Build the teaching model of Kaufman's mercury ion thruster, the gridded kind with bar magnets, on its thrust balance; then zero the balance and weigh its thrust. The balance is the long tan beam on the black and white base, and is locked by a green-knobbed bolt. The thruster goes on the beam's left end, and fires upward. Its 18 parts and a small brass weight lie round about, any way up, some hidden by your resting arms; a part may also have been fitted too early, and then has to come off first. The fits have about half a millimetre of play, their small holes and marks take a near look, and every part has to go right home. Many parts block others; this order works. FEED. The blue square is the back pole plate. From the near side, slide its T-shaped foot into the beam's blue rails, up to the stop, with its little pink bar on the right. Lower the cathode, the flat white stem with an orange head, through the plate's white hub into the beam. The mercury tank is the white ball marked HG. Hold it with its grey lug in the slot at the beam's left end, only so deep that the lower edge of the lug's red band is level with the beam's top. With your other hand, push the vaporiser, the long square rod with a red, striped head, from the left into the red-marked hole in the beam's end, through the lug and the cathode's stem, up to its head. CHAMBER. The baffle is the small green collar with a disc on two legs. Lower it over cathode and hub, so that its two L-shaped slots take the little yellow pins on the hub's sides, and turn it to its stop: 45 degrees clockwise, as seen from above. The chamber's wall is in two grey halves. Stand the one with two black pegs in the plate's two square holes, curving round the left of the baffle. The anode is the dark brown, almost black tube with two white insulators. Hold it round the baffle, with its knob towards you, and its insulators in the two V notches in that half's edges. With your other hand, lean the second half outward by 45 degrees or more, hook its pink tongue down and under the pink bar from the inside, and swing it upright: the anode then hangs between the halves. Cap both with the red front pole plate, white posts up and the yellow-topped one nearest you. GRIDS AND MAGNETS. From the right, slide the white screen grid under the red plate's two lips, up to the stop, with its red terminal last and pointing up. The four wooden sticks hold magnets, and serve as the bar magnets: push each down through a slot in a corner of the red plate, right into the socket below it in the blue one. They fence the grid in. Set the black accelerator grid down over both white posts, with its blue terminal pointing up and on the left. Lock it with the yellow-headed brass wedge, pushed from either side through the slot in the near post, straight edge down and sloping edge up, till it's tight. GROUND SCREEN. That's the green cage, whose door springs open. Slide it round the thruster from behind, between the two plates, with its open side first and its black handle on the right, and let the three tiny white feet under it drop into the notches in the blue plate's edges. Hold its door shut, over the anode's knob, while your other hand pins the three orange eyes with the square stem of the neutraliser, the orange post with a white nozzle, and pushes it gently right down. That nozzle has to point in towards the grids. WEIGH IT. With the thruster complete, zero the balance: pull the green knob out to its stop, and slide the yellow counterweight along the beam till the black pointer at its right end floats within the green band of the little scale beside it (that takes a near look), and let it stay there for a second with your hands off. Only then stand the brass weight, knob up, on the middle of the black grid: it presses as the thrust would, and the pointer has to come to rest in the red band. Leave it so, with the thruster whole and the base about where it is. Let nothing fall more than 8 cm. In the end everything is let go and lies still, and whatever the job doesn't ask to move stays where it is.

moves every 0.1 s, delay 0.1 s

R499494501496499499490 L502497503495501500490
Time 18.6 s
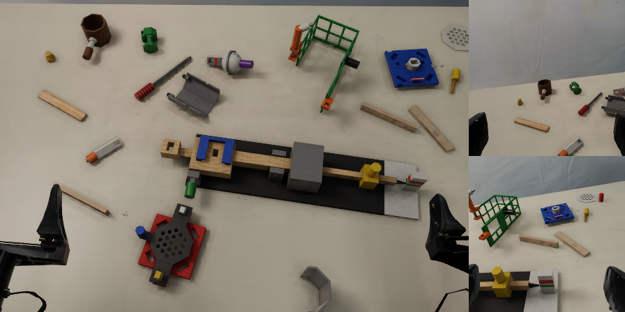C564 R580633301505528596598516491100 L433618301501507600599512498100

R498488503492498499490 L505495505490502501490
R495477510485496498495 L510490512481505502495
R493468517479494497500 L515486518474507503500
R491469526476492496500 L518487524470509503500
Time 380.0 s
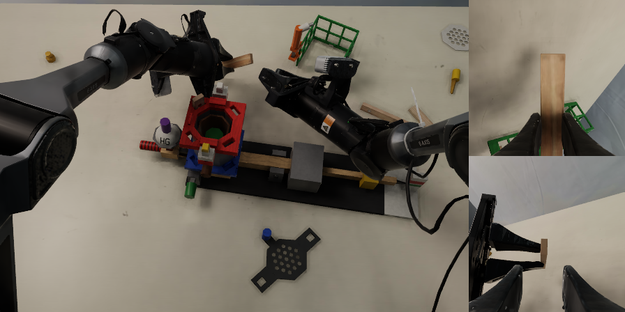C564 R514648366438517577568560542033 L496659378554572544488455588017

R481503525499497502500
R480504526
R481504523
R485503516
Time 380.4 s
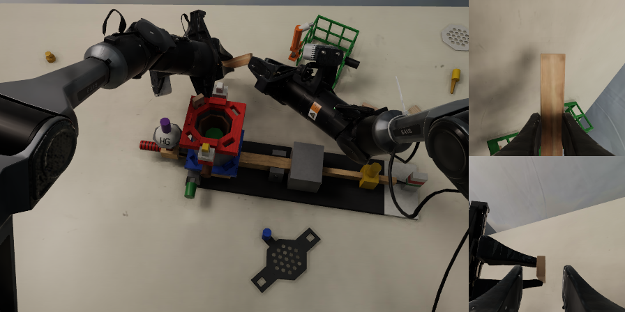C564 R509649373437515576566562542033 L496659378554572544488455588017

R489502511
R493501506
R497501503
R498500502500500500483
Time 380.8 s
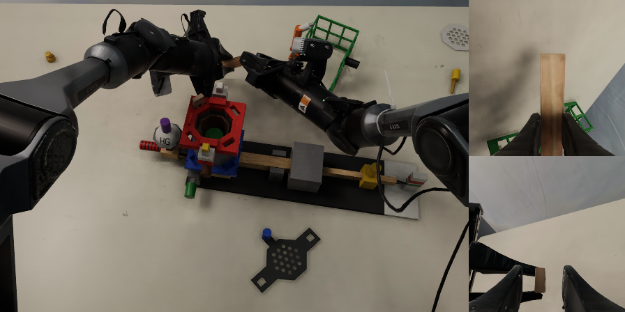C564 R506650376436516575566562542033 L496659378554572544488455588017

R498499502500500500483
R498498502500500500492
R498497502
R499498502
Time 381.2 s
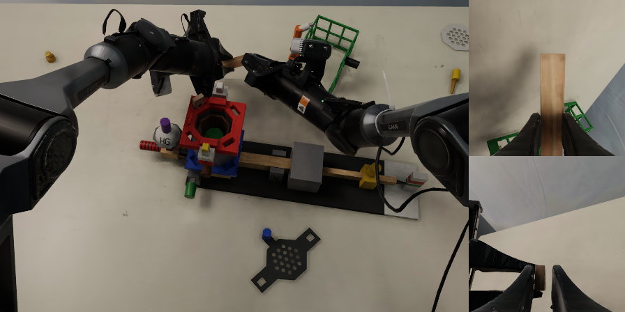C564 R506651376436516575566562543016 L496659378554572544488455588017

hold
R500499501500500500484
R500499501500500500484
R500500500500500500495
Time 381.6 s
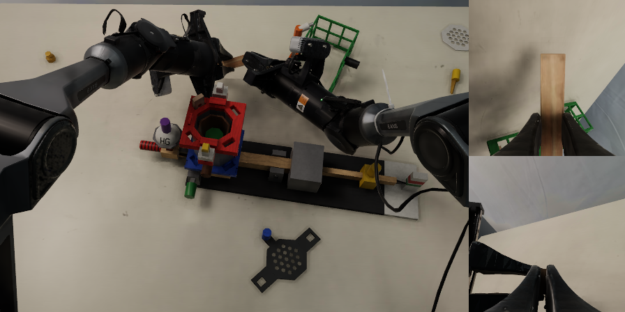C564 R505650376436516575566562543007 L496659378554572544488455588017

R500500500500500500495
R500500500500500500495
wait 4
L500500500500500500517
L500500500500500500517
L492499499500500500513
L484498499
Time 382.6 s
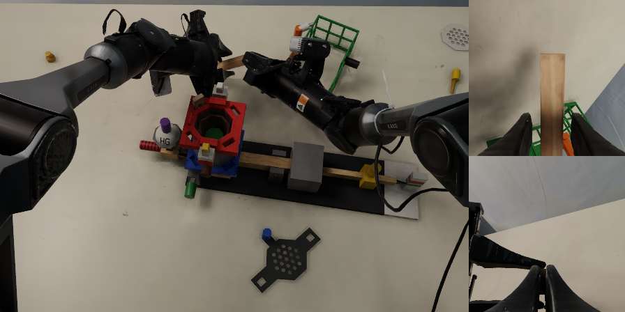C564 R505650376436516575566562543006 L496659378554572544488455588032

L474498496
L466498495
L467498494
L472498494
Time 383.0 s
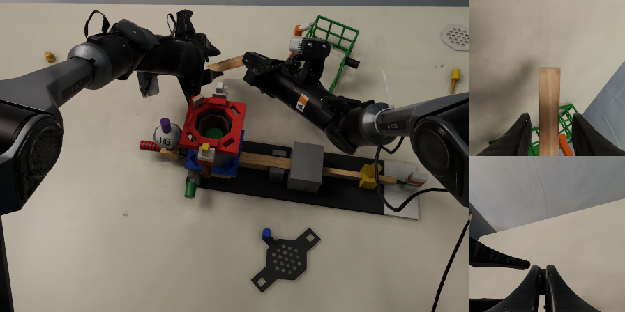C564 R505650376436516575566562543006 L490658377554571545487454588033

L483499495
L491500496
L496500496
L497500497
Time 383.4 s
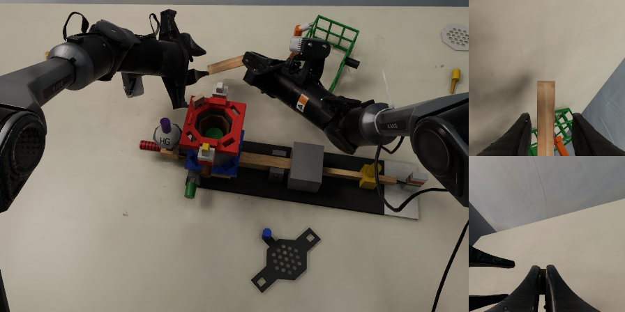C564 R505650376436516575566562543006 L485657377554571545487454588033

L496500497
L497501498
L498501499
hold
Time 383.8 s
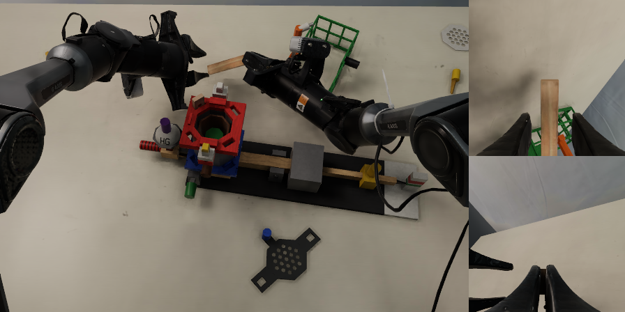C564 R505650376436516575566562543006 L485657376554571544488454588033

hold
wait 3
R505493505501502496495 L497489503503499501540
R509485510502504493495 L493479507507499502540
R517468517504507487495 L485458514513498503540
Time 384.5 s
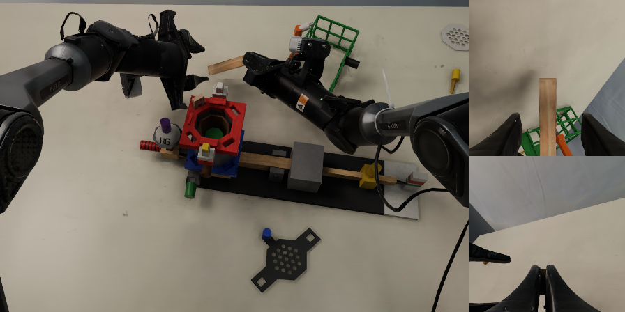C564 R506651377437518575567560542006 L484655376554571545488453588057

R523452522506509484495 L478442519518497504523
R530442521506511481495 L472431520521495505510
R535439518505512480495 L470424520523495505500
R538440510503512480495 L469421516524494506500
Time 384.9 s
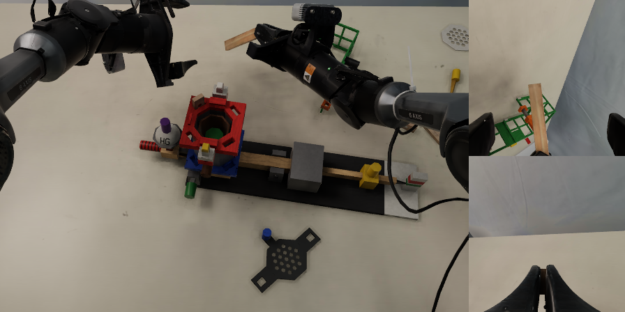C564 R512637383447523581581544540006 L478637380551563558487439578089

R538440504501511481495 L468419513525494506500
R536435497502509484495 L468418508525494507500
R534429492504508487495 L467418505524493507500
R536439482500507486495 L468422498522493506500
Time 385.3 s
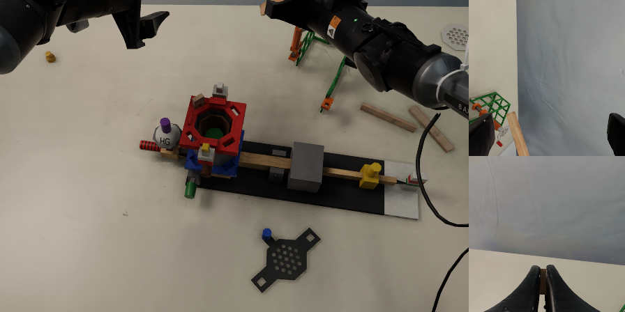C564 R523616385461530587591526532006 L468612383544549575488420559090

R538452474494507483495 L468426492521493506500
R537458467492505483495 L473453476512495504500
R534459462491503486495 L478478463504497503500
R523461459492500489495 L485511448494500500500
